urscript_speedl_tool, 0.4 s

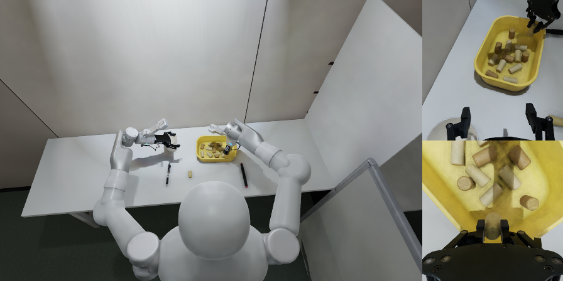R 89 1157 681, -6 99 15, 58 -9 81, 18. L -203 1060 694, 75 58 31, 38 0 -92, 71. Camera 1248, -1 84 55, 100 1 0

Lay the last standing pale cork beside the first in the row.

speedl(in_tool([0.023, -0.040, -0.031, -0.18, 0.27, 0.17]), a=5) # right
rq_move(209) # right
speedl(in_tool([0.000, 0.000, 0.000, 0.00, 0.00, 0.00]), a=5) # left
rq_move(0) # left
